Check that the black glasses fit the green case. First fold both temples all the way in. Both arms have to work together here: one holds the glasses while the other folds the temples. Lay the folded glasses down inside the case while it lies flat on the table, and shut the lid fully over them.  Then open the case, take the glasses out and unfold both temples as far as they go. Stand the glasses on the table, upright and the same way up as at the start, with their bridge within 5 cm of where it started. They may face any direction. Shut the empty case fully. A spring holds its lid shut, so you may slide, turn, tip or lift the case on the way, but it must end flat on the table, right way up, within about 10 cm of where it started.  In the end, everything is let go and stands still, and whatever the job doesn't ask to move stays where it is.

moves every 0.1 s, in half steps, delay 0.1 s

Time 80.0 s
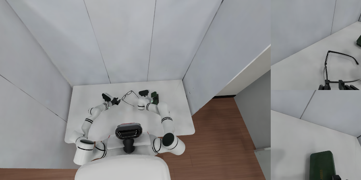C561 R543823404544572554586449497000e543735336 L453814395545565560580500440025e399756294

R513510501
R513510501
R513510501
R511510500
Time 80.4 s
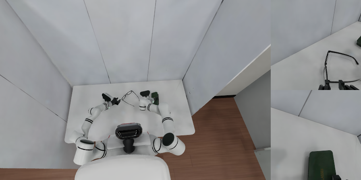C561 R545825404544572554586449497000e545736335 L453814395545565560580500440025e399756294

R511510500
R508508500
R504502501e499510493
Re497510494
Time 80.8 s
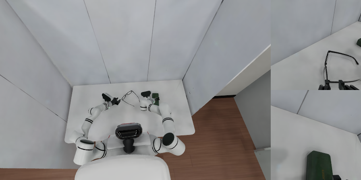C561 R547826404544572554586449497000e546737335 L453814395545565560580500440025e399756294

hold
R497504497
R497502497
hold
